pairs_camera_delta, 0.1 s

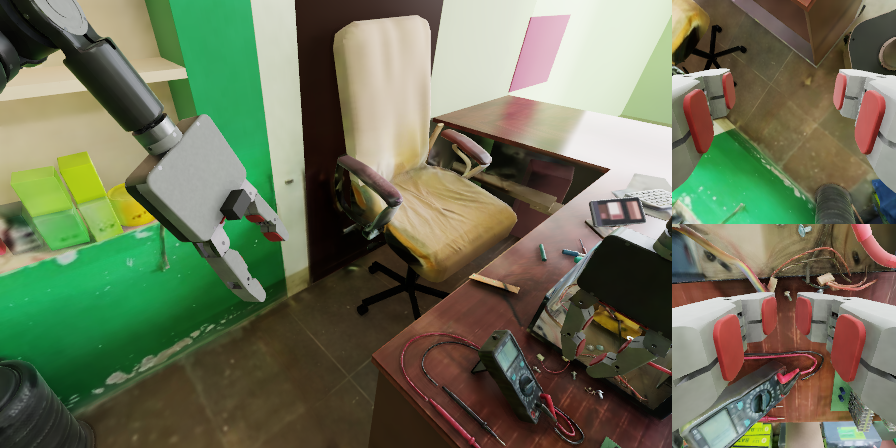R 459 253 594, -1 81 59, 55 50 -67, 26. L -123 73 575, 33 65 68, -24 76 -60, 106. Base. Camera 607, 0 -82 -58

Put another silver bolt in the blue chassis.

R: position x=+0 y=+4 z=+3 grip=+6 | L: position x=+0 y=+0 z=+0 rotation rx=+0.1 ry=+0.1 rz=+0.0 | base forward=+0 left=+0 turn_left=+0.0
